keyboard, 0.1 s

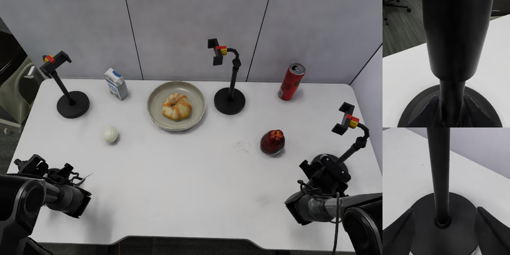R 402 757 301, 68 43 60, 66 0 -75, 51. L -443 787 285, -73 53 43, 51 0 86, 18. Camera 846, -1 86 51, 100 1 0

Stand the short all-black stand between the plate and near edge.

R> a10 f1 s4 q2 j1 L> d4 r8 w1 e1 x18
